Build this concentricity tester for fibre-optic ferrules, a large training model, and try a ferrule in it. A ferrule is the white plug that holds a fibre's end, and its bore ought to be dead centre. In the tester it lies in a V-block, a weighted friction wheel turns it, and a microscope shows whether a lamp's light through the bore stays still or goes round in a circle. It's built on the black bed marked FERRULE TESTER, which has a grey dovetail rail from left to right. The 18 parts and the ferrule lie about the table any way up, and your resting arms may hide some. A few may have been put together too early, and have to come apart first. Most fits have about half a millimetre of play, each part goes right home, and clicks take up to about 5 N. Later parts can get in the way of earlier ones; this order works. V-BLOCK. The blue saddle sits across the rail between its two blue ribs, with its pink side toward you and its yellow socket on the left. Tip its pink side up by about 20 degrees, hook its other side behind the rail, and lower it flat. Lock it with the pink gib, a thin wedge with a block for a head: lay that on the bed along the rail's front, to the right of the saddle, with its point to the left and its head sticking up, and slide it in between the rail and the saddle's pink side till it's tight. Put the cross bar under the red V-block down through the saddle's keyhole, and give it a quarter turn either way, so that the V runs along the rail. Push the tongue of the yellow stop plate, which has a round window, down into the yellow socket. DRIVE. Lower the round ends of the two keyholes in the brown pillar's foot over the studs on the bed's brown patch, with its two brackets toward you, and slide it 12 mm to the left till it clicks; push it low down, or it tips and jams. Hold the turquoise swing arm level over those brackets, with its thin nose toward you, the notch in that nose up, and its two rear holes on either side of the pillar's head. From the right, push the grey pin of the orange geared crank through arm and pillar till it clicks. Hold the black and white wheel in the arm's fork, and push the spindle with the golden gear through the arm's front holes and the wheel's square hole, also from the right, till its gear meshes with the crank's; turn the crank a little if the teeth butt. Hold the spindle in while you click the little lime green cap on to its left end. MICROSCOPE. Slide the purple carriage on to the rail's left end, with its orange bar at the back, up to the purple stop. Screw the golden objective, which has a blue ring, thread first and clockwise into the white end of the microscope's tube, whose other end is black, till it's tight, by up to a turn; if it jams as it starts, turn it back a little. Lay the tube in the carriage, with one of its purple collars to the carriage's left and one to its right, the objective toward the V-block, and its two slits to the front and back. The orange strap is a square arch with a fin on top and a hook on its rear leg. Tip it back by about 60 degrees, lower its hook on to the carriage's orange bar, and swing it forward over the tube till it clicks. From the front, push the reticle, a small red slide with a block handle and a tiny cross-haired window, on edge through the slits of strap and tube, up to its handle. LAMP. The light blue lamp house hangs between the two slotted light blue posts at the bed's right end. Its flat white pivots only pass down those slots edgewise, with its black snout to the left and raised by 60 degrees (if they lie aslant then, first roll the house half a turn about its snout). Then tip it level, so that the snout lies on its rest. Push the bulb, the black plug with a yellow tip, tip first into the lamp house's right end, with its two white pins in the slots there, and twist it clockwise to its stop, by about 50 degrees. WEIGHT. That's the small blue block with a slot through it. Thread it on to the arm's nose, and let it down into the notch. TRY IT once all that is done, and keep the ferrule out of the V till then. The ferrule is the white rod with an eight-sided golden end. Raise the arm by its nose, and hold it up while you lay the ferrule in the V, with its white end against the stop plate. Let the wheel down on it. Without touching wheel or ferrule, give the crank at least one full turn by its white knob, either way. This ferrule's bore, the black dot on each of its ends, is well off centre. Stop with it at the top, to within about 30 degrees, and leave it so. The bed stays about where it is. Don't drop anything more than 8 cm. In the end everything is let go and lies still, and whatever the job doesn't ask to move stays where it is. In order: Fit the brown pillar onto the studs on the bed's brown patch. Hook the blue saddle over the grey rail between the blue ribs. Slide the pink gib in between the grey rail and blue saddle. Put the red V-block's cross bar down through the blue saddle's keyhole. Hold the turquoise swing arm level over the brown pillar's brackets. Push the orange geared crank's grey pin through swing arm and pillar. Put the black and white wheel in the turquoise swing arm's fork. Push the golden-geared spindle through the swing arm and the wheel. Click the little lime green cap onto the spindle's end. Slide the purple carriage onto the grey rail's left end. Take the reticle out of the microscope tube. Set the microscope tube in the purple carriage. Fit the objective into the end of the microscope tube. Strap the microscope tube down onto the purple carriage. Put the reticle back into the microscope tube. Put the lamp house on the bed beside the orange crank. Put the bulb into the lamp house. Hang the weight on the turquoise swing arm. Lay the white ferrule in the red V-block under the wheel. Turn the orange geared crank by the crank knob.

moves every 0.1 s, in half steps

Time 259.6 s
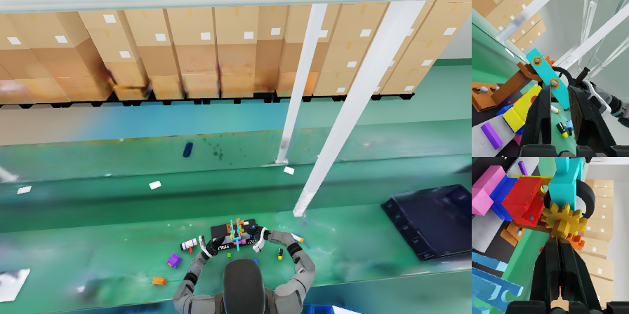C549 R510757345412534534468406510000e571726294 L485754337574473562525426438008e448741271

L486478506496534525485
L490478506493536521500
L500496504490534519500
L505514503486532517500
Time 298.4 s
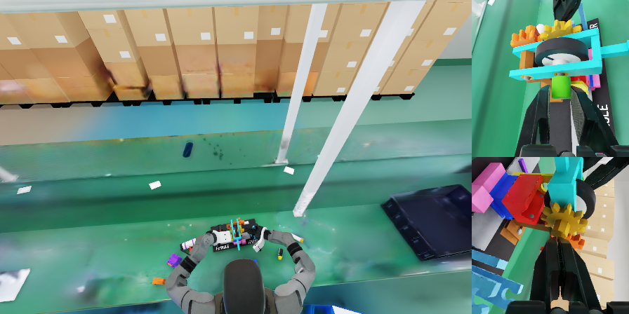C549 R511757346413534535467406511000e571726294 L494757341563563546518545413019e441730280

L521492495503506495490
L523490494503508495490
L521490495503508495490
L518492496503506495490
L518492496503506495490
R497500496 L516492495503506495490
R497500496 L515492497502506496490
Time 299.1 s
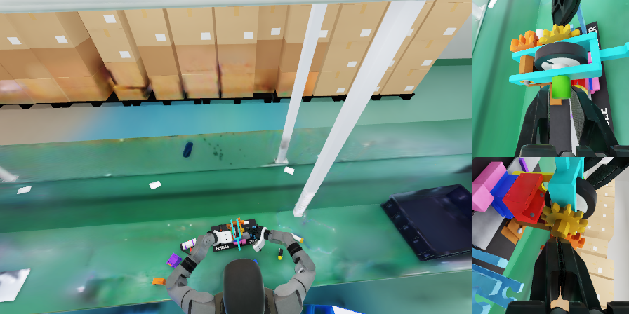C549 R511757346413535535467406511000e572726294 L495757341564562545517546413019e442730281

L513492498502504496490
R497500496 L513494498
R497500496 L511494497
R497500496 L509494496
R497500496 L505496498501502498490
R497500496 L504500500500500500490
R497500496 L504500500500500500514
R497500496 L504498500500500500511
L504496500501500498509
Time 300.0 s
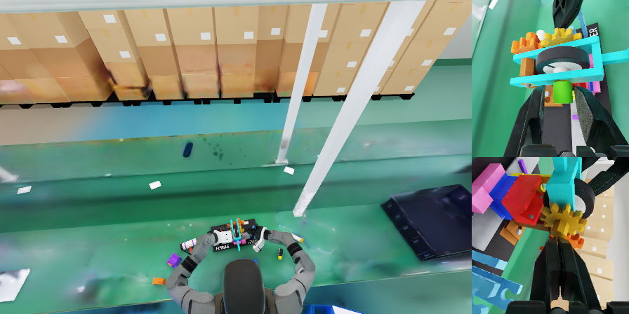C549 R511757345413534535467406510000e572726294 L495757341564562546518546413028e442730281

hold
hold
hold
hold
hold
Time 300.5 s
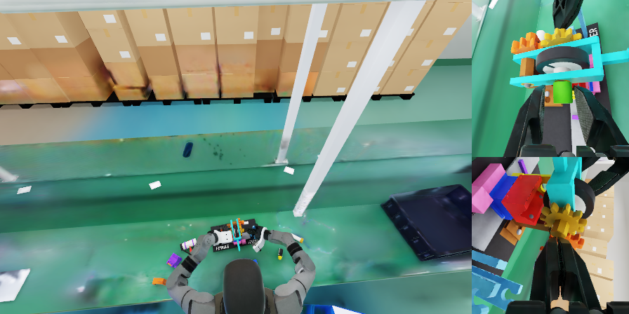C549 R511757345413534535467406510000e572726294 L495757341564562546518546413028e442730281

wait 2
L492492494
L486484488
L483474489
L484470496
